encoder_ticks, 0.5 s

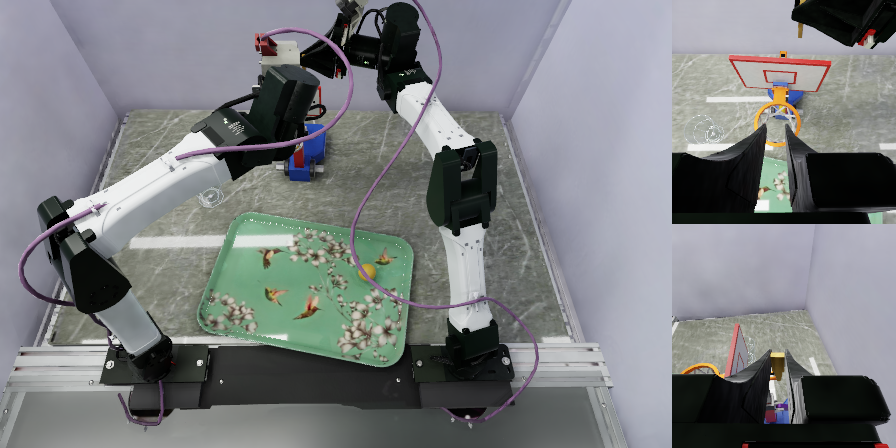R joints 15 131 124 18 -64 9, 523 12 353, 16 98 8, 99 -16 2, 14. L joints -50 96 99 -33 -46 -23, 379 42 335, 93 2 -35, 2 -100 0, 19. Camera -197 -38 878, 53 -2 -85, -1 -100 1
2224,3536,3456,2254,1325,2150,14,1479,3137,3172,1669,1524,1784,19

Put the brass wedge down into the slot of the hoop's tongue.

2242,3602,3479,2380,1277,2219,0,1479,3137,3172,1669,1524,1784,19
